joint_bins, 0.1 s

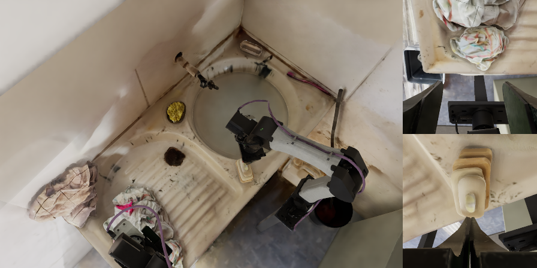R joints 8 81 63 -64 2 42, 233 -179 119, 14 -2 -99, -57 -82 -7, 0. L joints 9 72 77 -71 3 9, 241 262 215, 40 1 -92, 0 -100 -1, 66. Camera 122 173 1214, 25 -27 -93, -73 -68 0

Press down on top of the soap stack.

128 129 128 128 128 128 0 128 128 128 128 128 128 193
